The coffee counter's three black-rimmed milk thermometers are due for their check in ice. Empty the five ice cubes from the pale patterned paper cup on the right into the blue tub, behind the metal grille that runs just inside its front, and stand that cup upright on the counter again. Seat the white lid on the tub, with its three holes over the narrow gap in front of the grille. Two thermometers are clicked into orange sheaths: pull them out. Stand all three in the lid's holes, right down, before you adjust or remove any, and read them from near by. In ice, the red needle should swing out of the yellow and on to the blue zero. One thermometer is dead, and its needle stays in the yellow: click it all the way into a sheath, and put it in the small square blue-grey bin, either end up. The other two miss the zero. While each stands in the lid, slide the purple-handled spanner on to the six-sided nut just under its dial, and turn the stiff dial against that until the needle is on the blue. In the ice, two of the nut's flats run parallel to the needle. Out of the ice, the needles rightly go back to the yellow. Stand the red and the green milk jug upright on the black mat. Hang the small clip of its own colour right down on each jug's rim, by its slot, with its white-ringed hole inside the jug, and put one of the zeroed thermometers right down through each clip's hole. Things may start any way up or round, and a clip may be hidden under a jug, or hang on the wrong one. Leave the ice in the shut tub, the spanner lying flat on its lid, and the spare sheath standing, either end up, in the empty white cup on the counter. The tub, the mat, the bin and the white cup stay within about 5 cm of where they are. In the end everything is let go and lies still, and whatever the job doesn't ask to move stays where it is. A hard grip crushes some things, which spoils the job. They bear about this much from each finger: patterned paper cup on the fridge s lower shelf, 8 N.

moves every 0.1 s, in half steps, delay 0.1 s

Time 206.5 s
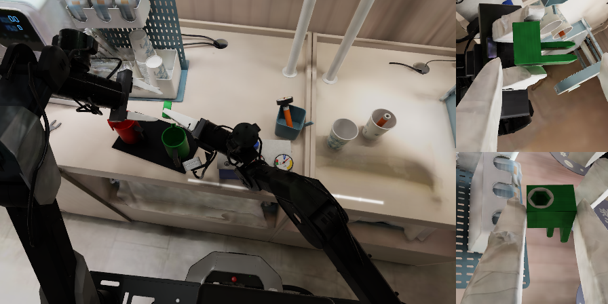C563 R463629341411475539506410457026 L457624341573566520514458589057

R500508504487504507490 L453508509511504507483
R501516506473508515490 L444514506522514516483
R498512500483504510490 L454512505513506513490
R498516498483504510490 L451514507513508513500
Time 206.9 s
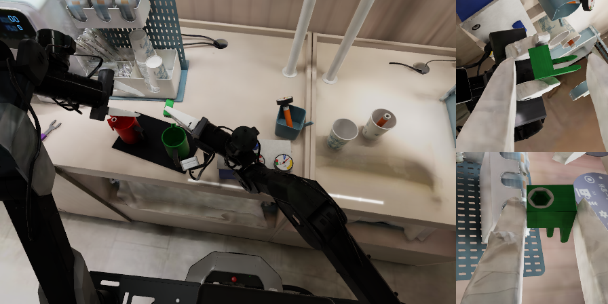C563 R463630342415474545511406467026 L447626343569569523521450584040

R503512506473508515490 L442516504522516518500
R500508502483504510490 L454514507513506511500
R498508498483504510490 L452512505513506511500
R502508504474506517490 L442516506522516516500
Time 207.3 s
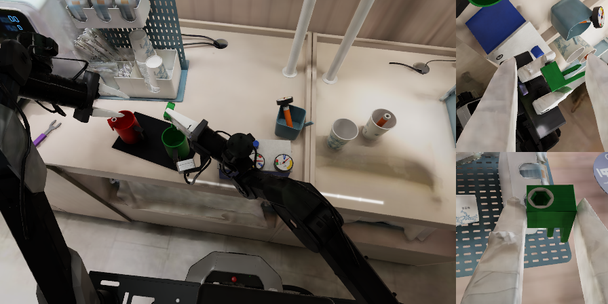C563 R464632343419474553519404481026 L439628344564572526535442574040

R500506500483504510490 L454512505513508511500
R500506500483504510490 L452516505513506511500
R503508506471508515490 L442518504522516518500
R500502502483504510490 L454512503513508511500
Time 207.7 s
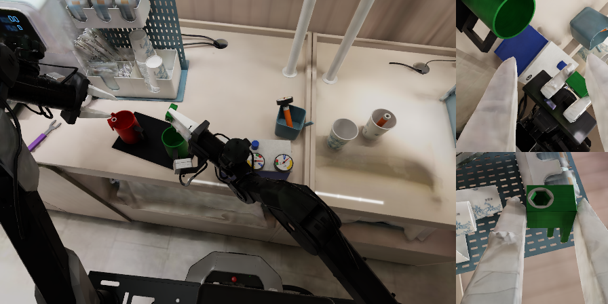C563 R465635344425476562528404498026 L428632345559575530549437560040

R498504498483504510490 L452510505513506511500
R503510506471506515490 L442516506522514518500
R500508502481504510490 L456514505513508511500
R498506500483504510490 L454514501513506511500
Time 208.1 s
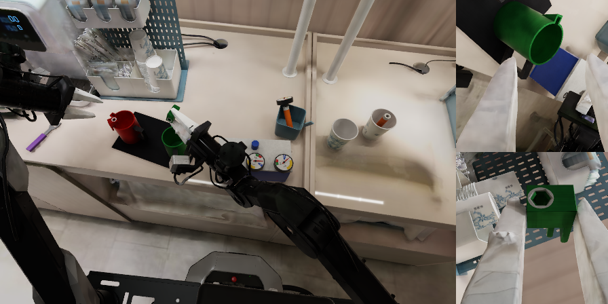C563 R465636344428480567536407510026 L418634345554576535558436551040

R500510504473508515490 L442516506522516516500
R500506502483504508490 L456512503513508511500
R498504500483504510490 L452514505515506510500
R503506506472508517490 L444518506524516516500
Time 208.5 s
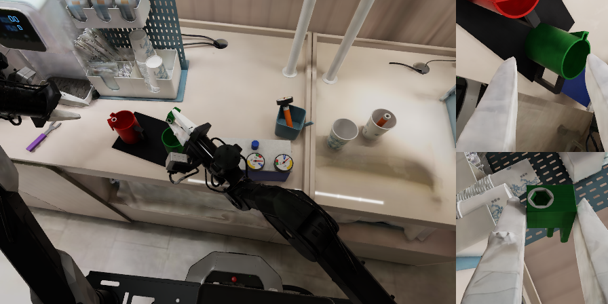C563 R465638345433484573545413522026 L409637347550577540569436535040

R500508504470508517490 L428522504524514518500
R498504502472506517490 L424522506524514518500
R498500502483504510490 L456518503515508510500
R500502504483506510490 L456522503513506509500
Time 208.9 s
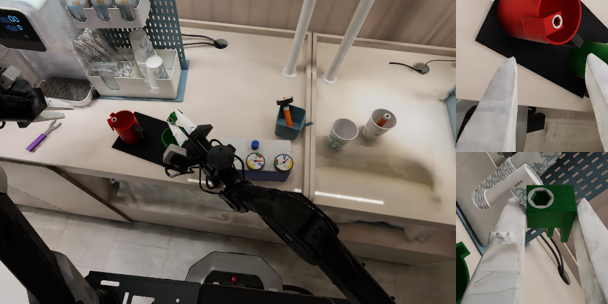C563 R465641346439492578555424535026 L396640348545576548579441518040

R502506504473508515490 L446524504522514514500
R500502502481504510490 L454516505515508510500
R498498502483504510490 L452526501513508511500
R501504506475506515490 L446530506520516516500
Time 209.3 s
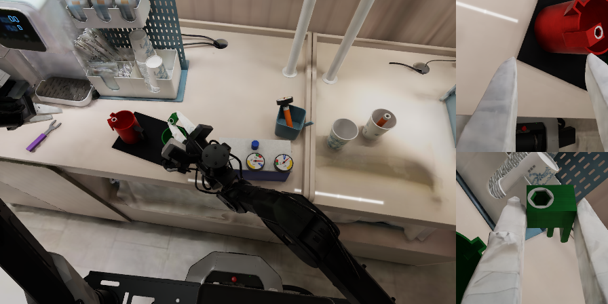C563 R466643347443499582563436544026 L387644349543573553586448502040

R500502502483504510490 L456524503513508509500
R500500502483506510490 L452530503513506509500
R500504504475508515490 L446532506522514516500
R498500502481504512490 L456528503515508510500
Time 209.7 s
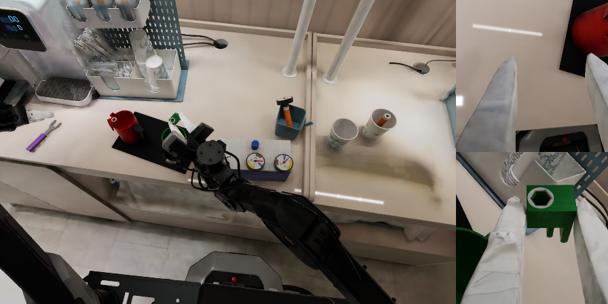C563 R466645348446508584571450550026 L377648350540570559590459487040

R500500502483504512490 L452534501513506509500
R502504504477506514490 L446534506522514516500
R500504504481506510490 L454532505517510510500
R500502504481506510490 L452538501515508508500
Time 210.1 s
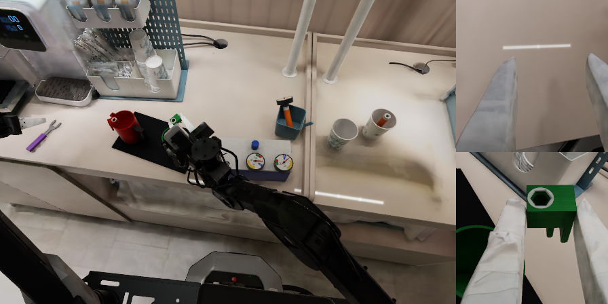C563 R466647348448514584576463553026 L369654350539566564592467478040

R500504504477506513490 L448540506520512514500
R503506506481504510490 L452538505515510512500
R503504506481506510490 L452546503515508510500
R503508508477506513490 L450548505519512512500
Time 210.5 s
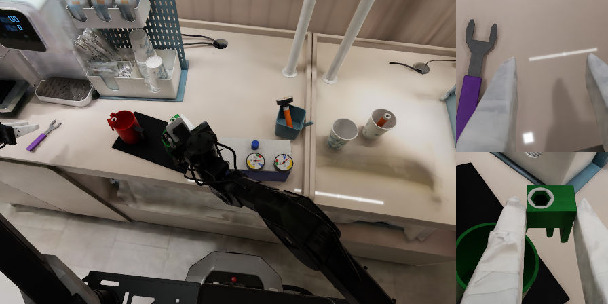C563 R466649348450524583581479555026 L359662352538561569592481466040

R503504508481506512490 L452548503515510512500
R503506506485504510490 L456550501513508509500
R503510506487504507490 L466540502513508509500
R503510506488502505490 L470536501509506507500
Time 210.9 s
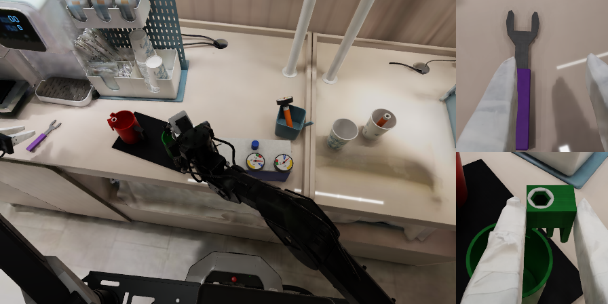C563 R466650349451530582584492554026 L350671352538557573590493457040

R502506504490502505490 L476530501509506505500
R504504504492502505490 L480524502508504503500
R502502504494502503490 L486518501
R502508504 L494508501
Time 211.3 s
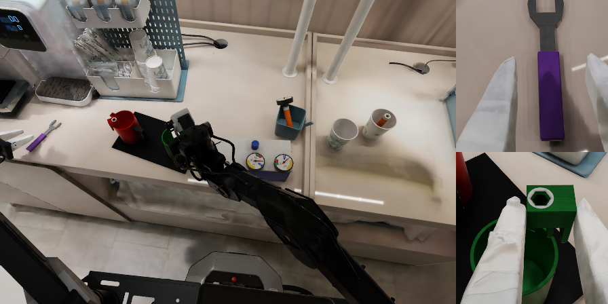C563 R466651349451533580585498553026 L346676353539554574589498455040

R503512506
R504518504496500500490
R504518504
R504518504496502502490
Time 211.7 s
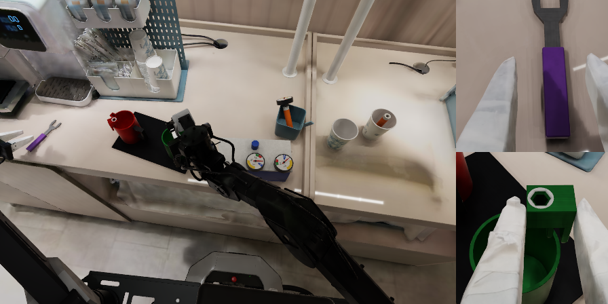C563 R466653349451534580585499553026 L346676353539554574589498455040

R502514504
R502510504
R502504504
R502498504
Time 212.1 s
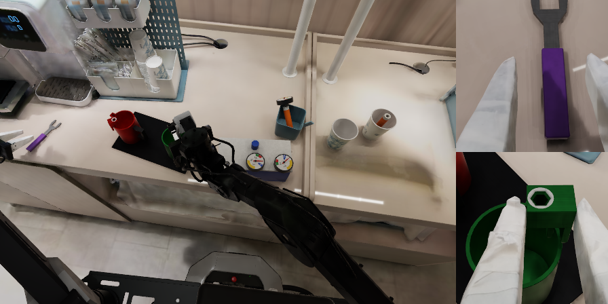C563 R466656349451535580585500552026 L346676353539554575589498455040

R502498504
hold
hold
hold
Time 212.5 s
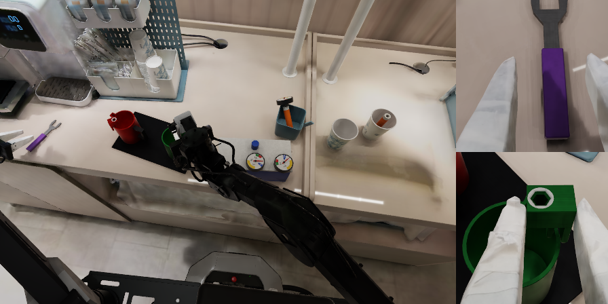C563 R466656349451535580585500552026 L346676353539554574589498455040

hold
R502500500502500500490
R506502499504500502490
R506506499
R504504500
R500504500
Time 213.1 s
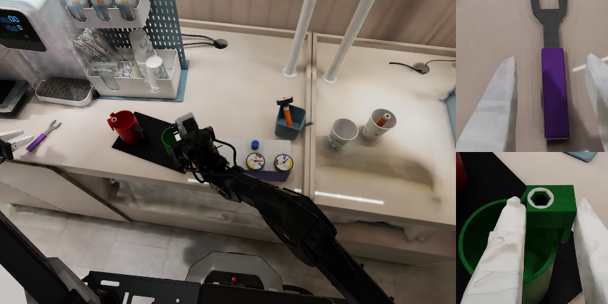C563 R467657349451534580586501552026 L346676353539554574589498455040

R500508500
R500514500
R500518500
R500518498
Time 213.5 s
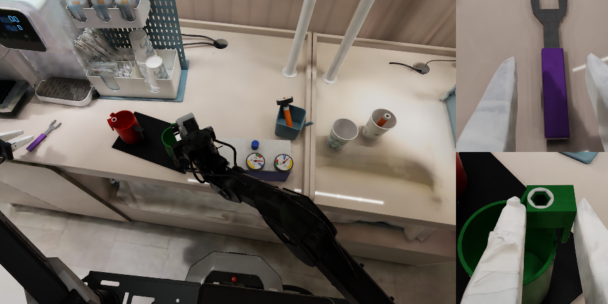C563 R467657350451533581586501552026 L346676353539554574589498455040

R500514498
R500512500
R500514500
R500510500
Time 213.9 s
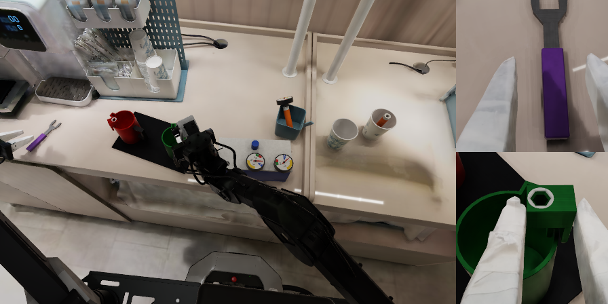C563 R467660350451533581586501552026 L346676353539554574589498455040

R502514498
R502516498
R500512500
R500514500
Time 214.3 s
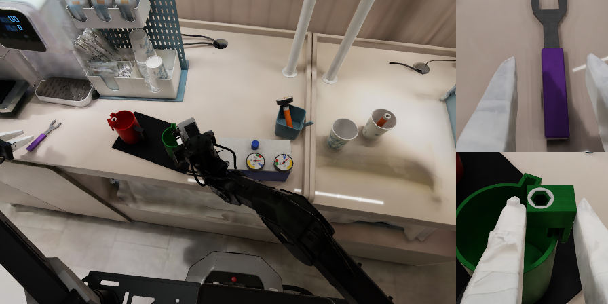C563 R467662349451533581586501552026 L346676353539554574589498455040

R500516500
R500510500
R500506498
hold
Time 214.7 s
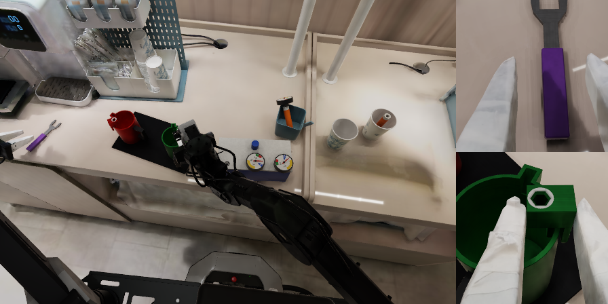C563 R467664349451533581586501552026 L346676353539554574589498455040

hold
hold
hold
hold
R500502500500500498521 L502510502500502502500
